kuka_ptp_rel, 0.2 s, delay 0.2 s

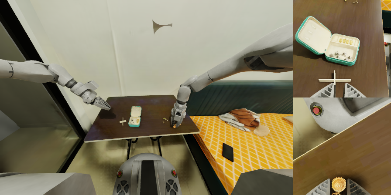R joints 50 -33 -155 -95 9 19 42, 340 -230 20, 0 -1 -100, 45 89 0, 18. L joints -66 70 157 -85 -57 -2 -65, 363 293 193, 11 -60 -79, -98 -17 0, 10. Base. Camera -120 22 580, 85 -2 -52, -2 -100 1

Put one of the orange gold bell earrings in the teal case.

R: PTP_REL {A1 2.55, A2 -0.41, A3 0.24, A4 -0.79, A5 1.49, A6 0.89, A7 1.84}
R: GRIP(13.7)
L: GRIP(10.6)
